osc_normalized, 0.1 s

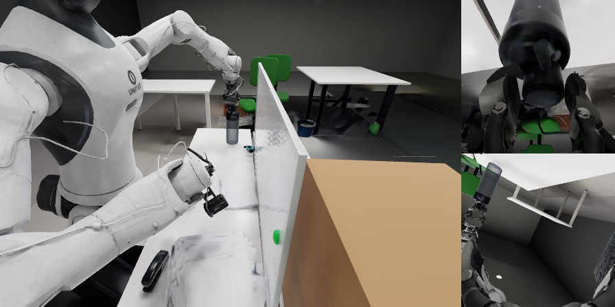R 277 19 201, -7 81 -58, -83 -37 -42, 120. L 365 670 247, 1 14 -99, -99 16 1, 44. Camera 418 -589 646, -4 87 -49, 100 5 0

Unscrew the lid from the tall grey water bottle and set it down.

[-0.004, 0.038, -0.006, 0.012, 0.014, -0.013, -1.00, -0.014, -0.048, 0.004, -0.009, 0.001, 0.011, 0.64]
